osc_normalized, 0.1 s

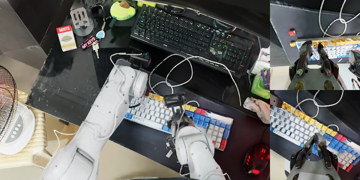R 394 -142 46, 56 8 -82, 13 -99 0, 0. L 489 -14 45, 10 -15 -98, -38 -92 10, 17. Camera 194 19 1327, 23 -2 -97, -7 -100 0

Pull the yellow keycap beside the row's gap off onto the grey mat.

[0.000, 0.000, 0.000, 0.000, 0.000, 0.000, 1.00, 0.002, 0.000, 0.003, 0.000, 0.000, 0.000, 1.00]
